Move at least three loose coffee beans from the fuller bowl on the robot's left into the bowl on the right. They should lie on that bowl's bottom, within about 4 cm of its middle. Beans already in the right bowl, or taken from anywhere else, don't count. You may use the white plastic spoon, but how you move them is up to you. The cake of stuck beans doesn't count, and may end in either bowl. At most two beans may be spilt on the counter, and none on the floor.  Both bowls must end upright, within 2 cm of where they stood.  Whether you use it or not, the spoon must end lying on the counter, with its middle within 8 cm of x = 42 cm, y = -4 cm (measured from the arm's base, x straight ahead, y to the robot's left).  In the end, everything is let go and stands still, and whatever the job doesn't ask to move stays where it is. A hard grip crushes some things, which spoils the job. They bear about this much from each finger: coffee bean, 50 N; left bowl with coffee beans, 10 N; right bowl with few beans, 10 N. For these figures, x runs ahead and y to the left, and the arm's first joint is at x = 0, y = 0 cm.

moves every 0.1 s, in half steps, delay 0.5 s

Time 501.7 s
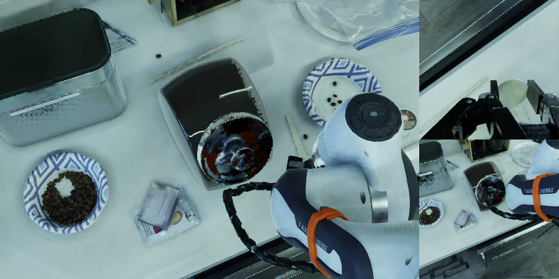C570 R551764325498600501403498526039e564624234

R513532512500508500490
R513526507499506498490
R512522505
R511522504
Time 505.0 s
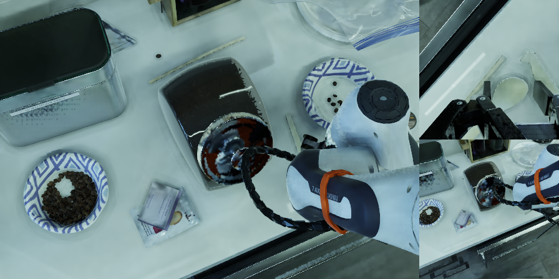C570 R557775334499600501408498539054e565627249

R511416456498496505514
R504454464498494505506
R498480474496494506500
R495492480495494507500
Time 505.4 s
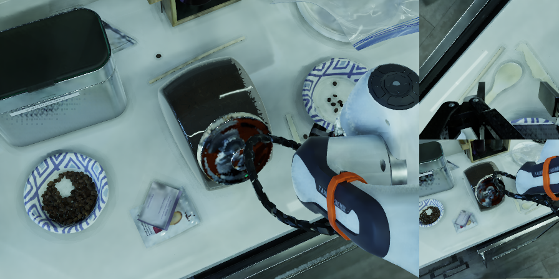C570 R559758332501600501409500541074e564625236

R493494486495496507500
R492492488495496507500
R494492492496496506500
R496490496
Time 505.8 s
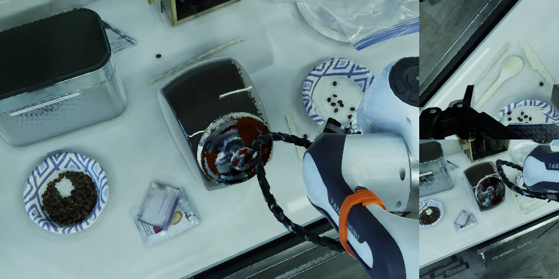C570 R561748329501600503409500541089e563624223

R496492500
R495494503
R495498503
R495500503
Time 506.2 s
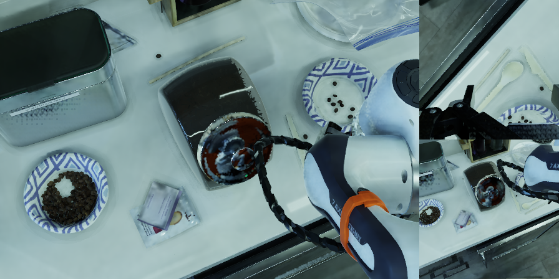C570 R561748327499600501408499540089e563624222

hold
hold
hold
hold
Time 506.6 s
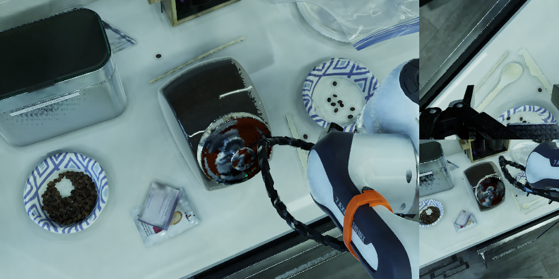C570 R561747327498600501408498539089e564624221

hold
hold
hold
hold
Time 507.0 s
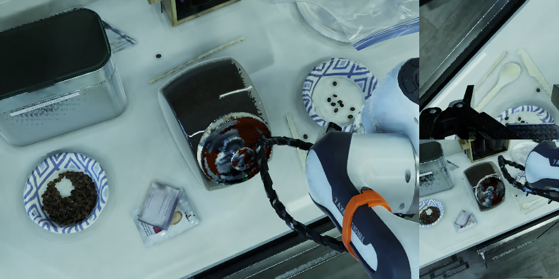C570 R560747327498600501408498539089e564624221

hold
hold
hold
hold
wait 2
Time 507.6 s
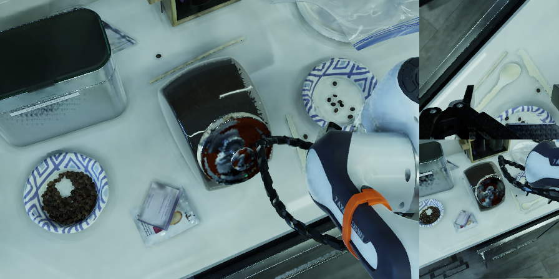C570 R560747327498600500408498539089e564624221

done
